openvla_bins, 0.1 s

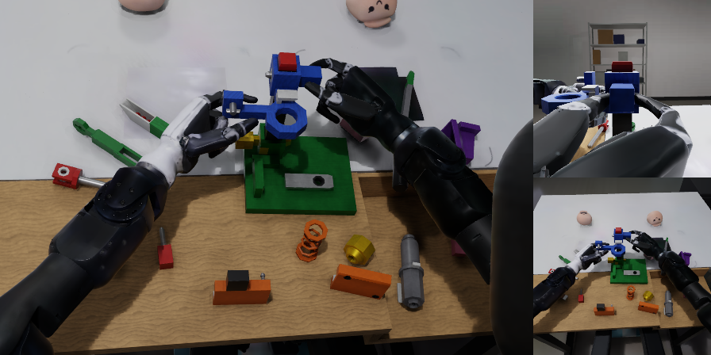R 61 -144 887, -92 -16 -35, -6 -84 54, 21, tips -3 96 168, -4 136 184, -16 93 120, -33 96 122, -55 97 120. L -21 -91 858, 99 -11 -3, -7 -81 58, 31, tips 0 110 158, 0 164 168, 8 104 106, 27 105 107, 46 109 110. Camera 849, 13 -54 -83

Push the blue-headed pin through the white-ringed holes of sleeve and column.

130 127 129 128 130 129 0 128 128 128 128 128 128 128 128 128 128 128 128 128 128 128 128 128 128 128 128 128 105 128 128 128 128 128 128 128 128 128 128 128 128 128 128 128
